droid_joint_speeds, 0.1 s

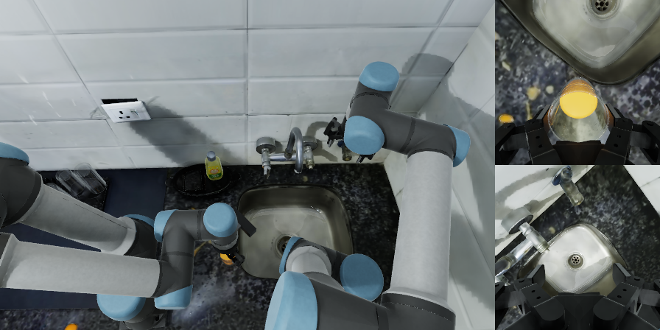R joints -205 -117 116 -90 -91 17, 332 -316 312, 1 -2 -100, -66 -75 1, 85. L joints -272 -111 148 -127 -90 -42, 124 45 93, 0 0 -100, -77 -64 0, 62. Camera -137 -1 1042, 52 -3 -86, -6 -100 0

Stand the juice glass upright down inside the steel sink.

[0.00, 0.00, 0.00, 0.00, 0.00, 0.00, 0.00, 0.00, -0.12, -0.09, 0.21, 0.00, 0.00, 0.46]
